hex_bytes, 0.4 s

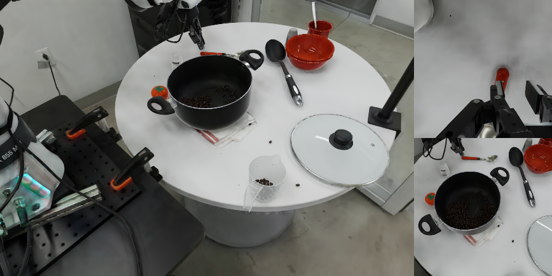R -44 549 959, 31 95 0, 3 0 100, 29. Camera 589, -3 75 66, 100 4 0

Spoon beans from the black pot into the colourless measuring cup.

8197F87C47FB7DB7EE000
